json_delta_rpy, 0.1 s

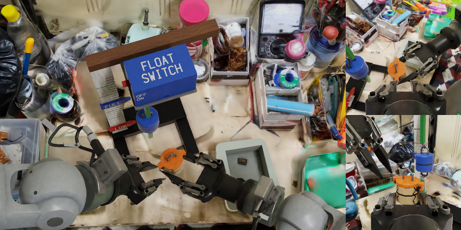R 384 -35 174, 48 82 -30, 85 -52 -5, 46. L 348 -10 232, 28 -50 -82, -87 -49 0, 28. Camera 121 -30 1148, 36 -2 -93, -4 -100 0

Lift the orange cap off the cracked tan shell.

{"right": {"position": {"x": -7.0, "y": 6.6, "z": 1.0}, "grip": 0.00}, "left": {"grip": 0.30}}
